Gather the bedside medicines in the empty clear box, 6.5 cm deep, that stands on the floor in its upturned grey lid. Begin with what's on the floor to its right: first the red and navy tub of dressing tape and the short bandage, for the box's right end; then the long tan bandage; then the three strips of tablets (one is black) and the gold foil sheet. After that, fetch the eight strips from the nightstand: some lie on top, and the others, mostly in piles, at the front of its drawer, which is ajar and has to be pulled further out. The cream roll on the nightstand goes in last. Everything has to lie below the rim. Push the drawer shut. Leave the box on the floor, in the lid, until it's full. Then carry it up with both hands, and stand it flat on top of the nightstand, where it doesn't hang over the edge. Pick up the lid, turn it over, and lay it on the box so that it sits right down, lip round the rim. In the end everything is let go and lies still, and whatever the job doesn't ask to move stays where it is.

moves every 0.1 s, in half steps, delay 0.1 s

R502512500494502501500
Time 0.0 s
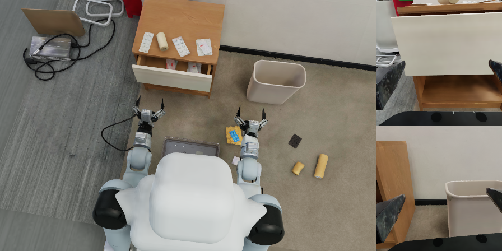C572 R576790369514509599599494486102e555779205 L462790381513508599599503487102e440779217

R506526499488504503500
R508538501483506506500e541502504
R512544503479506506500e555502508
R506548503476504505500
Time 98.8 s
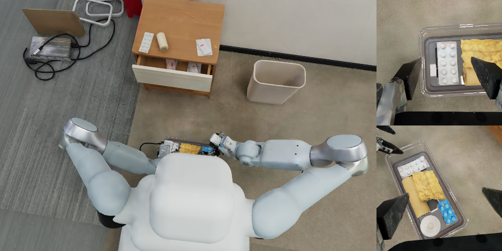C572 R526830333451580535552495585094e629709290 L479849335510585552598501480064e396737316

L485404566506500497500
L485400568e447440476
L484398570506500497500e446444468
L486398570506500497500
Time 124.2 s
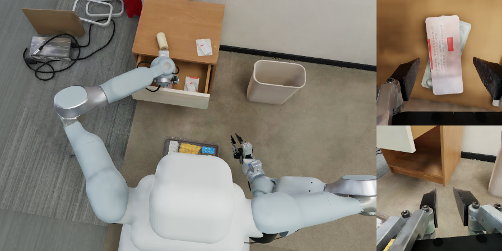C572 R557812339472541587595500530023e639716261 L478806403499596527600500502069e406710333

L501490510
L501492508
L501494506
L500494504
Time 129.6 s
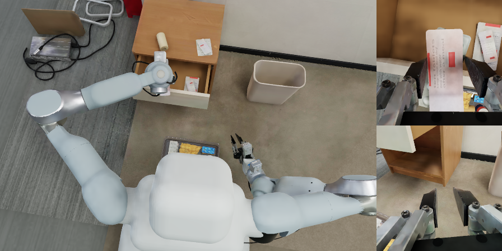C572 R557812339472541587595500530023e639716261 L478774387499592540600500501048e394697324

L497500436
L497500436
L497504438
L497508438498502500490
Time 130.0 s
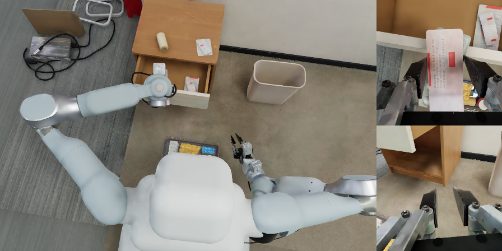C572 R557812339472541587595500530023e639716261 L477774376499592540600500501048e391696322

L498520442e489490489
L498532446e493492493
L499542456496500500490
L500550462
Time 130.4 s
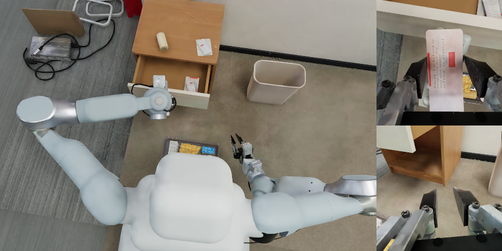C572 R557812339472541587595500530023e639716261 L477779366500592539600500501048e390696321

L501558470
L503562470
L503562472496502500490
L503562472
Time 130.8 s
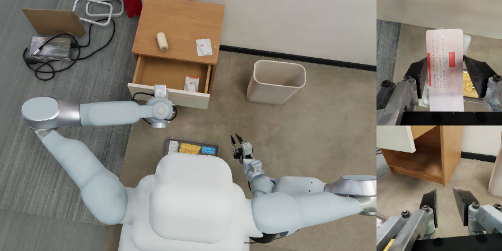C572 R557812339472541587595500530023e639716261 L478790362500592538600500501048e391699322

L503560473494500501490e511512511
L503560472e513510511
L500560478
L499562474
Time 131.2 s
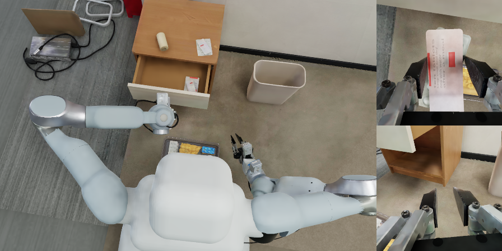C572 R557812339472541587595500530023e639716261 L479801358500593537600500500048e393703323

L501562474496500500490
L501560474
L499560476496500500490
L499562474
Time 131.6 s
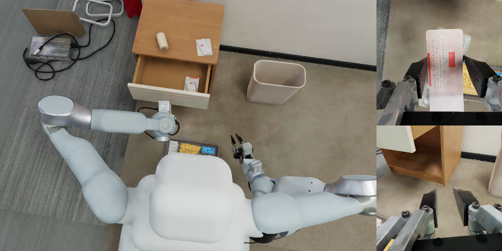C572 R557812339472541587595500530023e639716261 L479812354500593536600500500048e395708325

L499560476
L501560474496500500490
L501560476
L500562478496500500490
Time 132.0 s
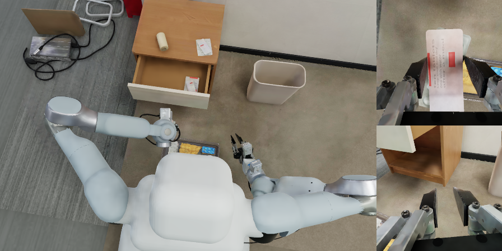C572 R557812339472541587595500530023e639716261 L480823350500594535600500499048e398714326

L499562476
L497560476
L499560474496500500490
L499560474
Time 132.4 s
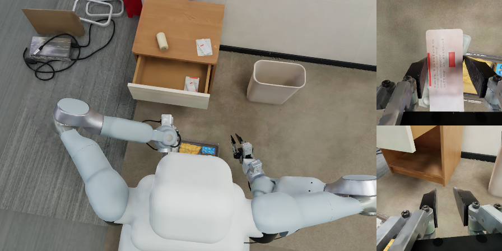C572 R557812339472541587595500530023e639716261 L481835346501594533600500499048e401720327

L500560478496500500490
L499560476e511546493
L498560478e509548491
L501560474496498500490
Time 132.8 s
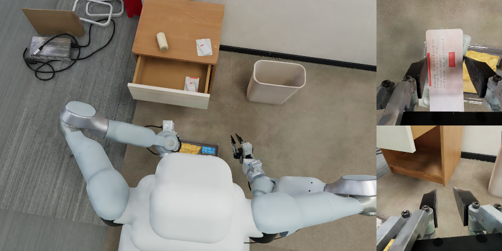C572 R557812339472541587595500530023e639716261 L481846343501595532600500499048e403727327

L502558480
L500560482
L496562486
L497564488
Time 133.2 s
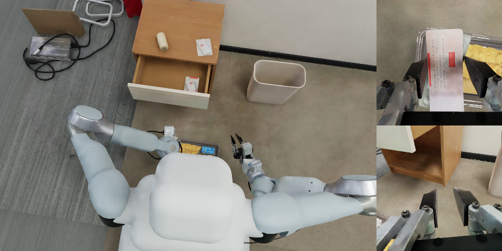C572 R557812339472541587595500530023e639716261 L482857340501595531600499499048e406734326

L493562495e510544483
L493562495e508544481
L495562494
L498562496
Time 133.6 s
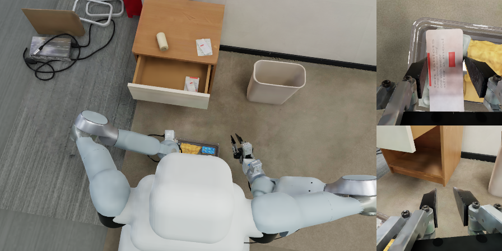C572 R557812339472541587595500530023e639716261 L482869339501595531600500499048e409741324

L496548498
L494536497
L498520498498500502514
L498510496498500502507
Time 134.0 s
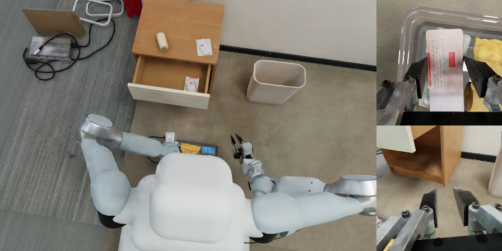C572 R557812339472541587595500530023e639716261 L482876339500595531600500499049e411746322

L498502498498500500505e495506492
L498500496e493506493
L494458487
L497414474
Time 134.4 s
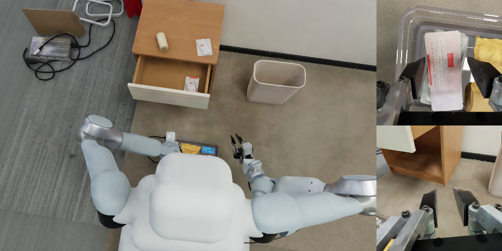C572 R557812339472541587595500530023e639716261 L481874338499595530600501499055e410744322

L504394483500500498525
L509396493502500498525e459464494
L508436501502500498518e471484491
L510476497500500496505
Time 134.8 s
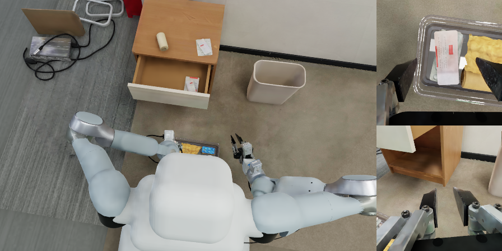C572 R557812339472541587595500530023e639716261 L481856336499595530600501499079e404739322

hold
hold
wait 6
L507476507500502500500
L514454515
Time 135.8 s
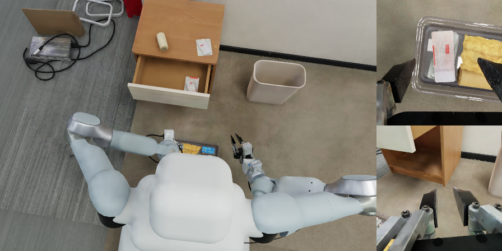C572 R557812339472541587595500530023e639716261 L481855335500596529600501499079e403737322

L526420533504504500500
L530402537506506499500
L535390540508506497500e493462513
L535388540506504497500e495462513
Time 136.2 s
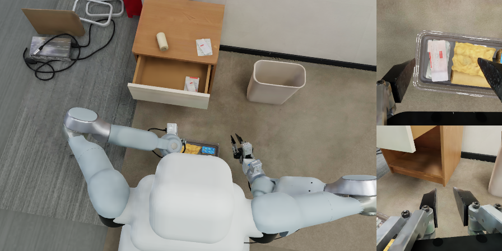C572 R557812339472541587595500530023e639716261 L486838341501595531600501496079e403731325

L535386540506504497500
L537384544506506499500
L537386542506506499500
L539384544508506497500
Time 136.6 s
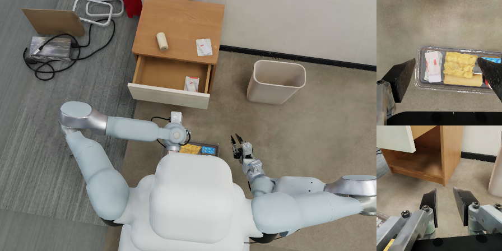C572 R557812339472541587595500530023e639716261 L492817348502594533600501493079e403722328

L537384542508506497500
L537384542506506499500e523422528
L539384542506506499500e527412527
L534382549510506499500
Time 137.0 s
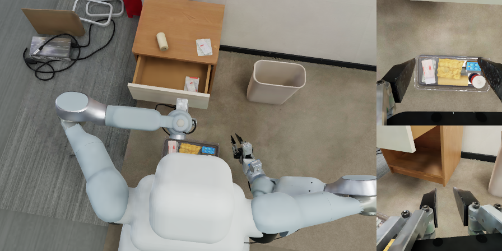C572 R557812339472541587595500530023e639716261 L499795354504594534599500489079e406711332

L530392553508504499500
L530398557508504499500
L523426560506502499500e517438508
L515452559e513444505
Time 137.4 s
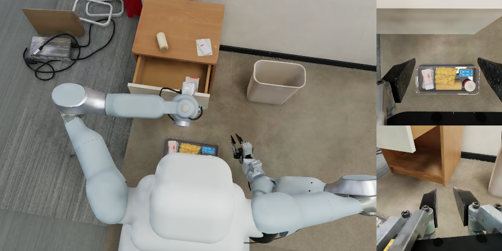C572 R557812339472541587595500530023e639716261 L505777363506593537599500485079e410700335

L503476562
L503484562
L501492562
L503494562502500500500
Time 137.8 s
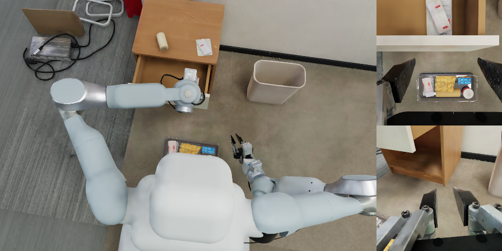C572 R557812339472541587595500530023e639716261 L506773374506592538599500485079e412695335

L501496562
L501496562e513486505
L501498562e515488504
L499496564
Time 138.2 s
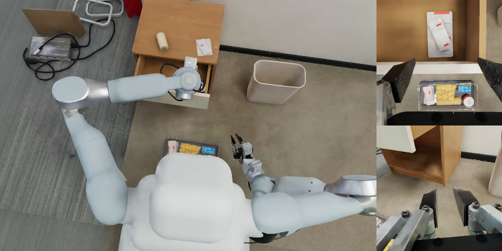C572 R557812339472541587595500530023e639716261 L506773385506592538599500484079e414694336

L499500563
L499504561502500500500
L498522553
L497536545
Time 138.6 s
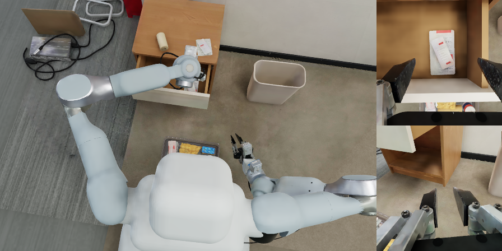C572 R557812339472541587595500530023e639716261 L507774397507592539599499484079e416695338

L499552526496498502500
L500558514494498503500
L499560506
L496560504496500502500
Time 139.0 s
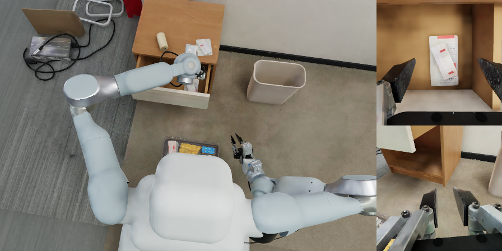C572 R557812339472541587595500530023e639716261 L507784400506593537599500484079e419699339

L498560502
L498560502496500502500e510542503
L498556500e508542501
L500548498
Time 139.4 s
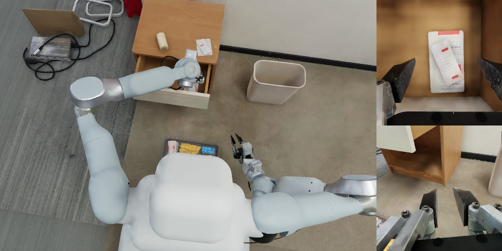C572 R557812339472541587595500530023e639716261 L506795401505593535599501484079e420705339

L502536500
L500522500
L500518500
L500518500
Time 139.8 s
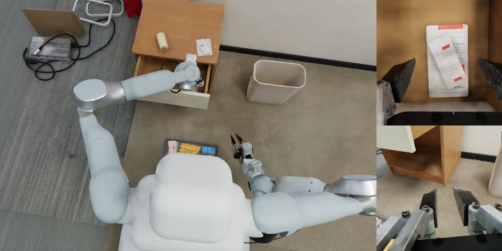C572 R557812339472541587595500530023e639716261 L506800400505594535599500484079e421709339

L500520498
L500518500
L500516502
L498518500
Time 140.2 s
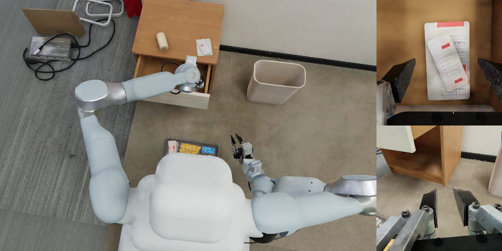C572 R557812339472541587595500530023e639716261 L506803400505594535599500484079e421710339

L498518500
L500510500
L500504502
hold
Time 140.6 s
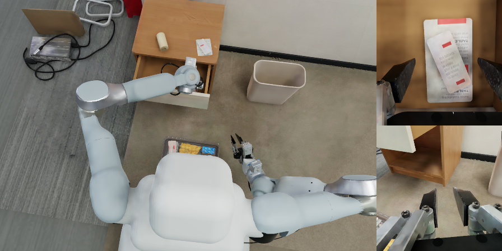C572 R557812339472541587595500530023e639716261 L506806400505594535599500484079e422711339

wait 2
L504516504500496500500
L509534507
L506532503
L498518502
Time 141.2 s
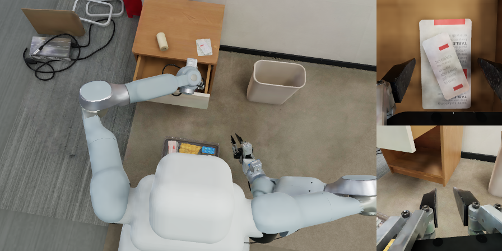C572 R557812339472541587595500530023e639716261 L508810400505594535599500485079e424713340

L499508506
L500508504
L500510502
L500508502
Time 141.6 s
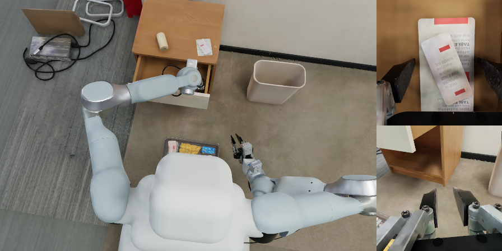C572 R557812339472541587595500530023e639716261 L508811401505594535599500485079e424714340

L500510502
L498510500
L498510498498498500492
L496508496498498500492
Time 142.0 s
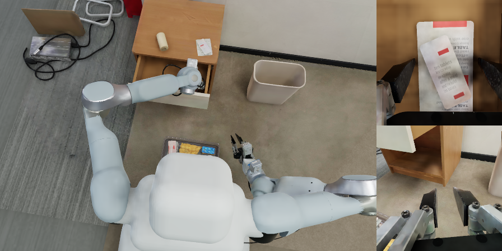C572 R557812339472541587595500530023e639716261 L508811402505593536599500486079e425714340

L495504492498500500486
L497504490498500500489
L497506490498500500479
L499506492498500502484
